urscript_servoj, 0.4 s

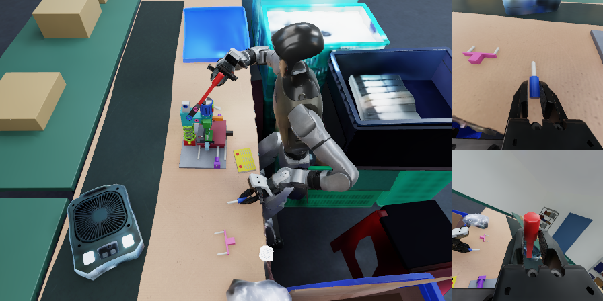R joints -30 -64 13 -31 51 -8 23, 254 -28 325, 33 91 23, 77 -40 49, 20. L joints 38 54 -17 -32 -45 -8 34, 180 235 25, 84 15 -52, 17 -98 -1, 15. Camera 260 737 948, -3 -61 -79, -100 5 0
servoj([-0.5205, -1.1122, 0.2356, -0.5485, 0.8981, -0.1327, 0.4095]) # right
rq_move(194) # right
servoj([0.6580, 0.9420, -0.3048, -0.5592, -0.7799, -0.1448, 0.6012]) # left
rq_move(207) # left

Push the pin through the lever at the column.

rq_move(255) # right
servoj([0.7150, 0.9661, -0.2845, -0.6165, -0.7698, -0.1619, 0.6186]) # left
rq_move(255) # left
